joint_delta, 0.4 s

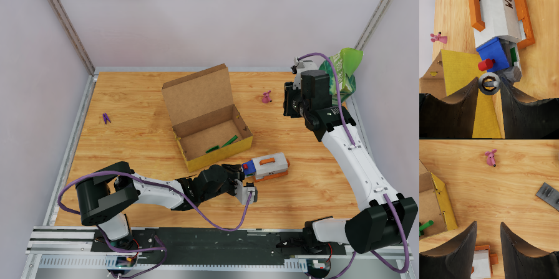R joints 14 76 74 -33 7 5, 376 -227 250, 81 9 -58, 10 -99 0, 32. L joints -67 95 38 33 -8 51, 217 -74 89, 48 -78 -40, -67 -3 -74, 26. Camera -162 10 956, 50 2 -87, 1 -100 -1

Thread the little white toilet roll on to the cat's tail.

R500500500500500500501 L540495545416591392474
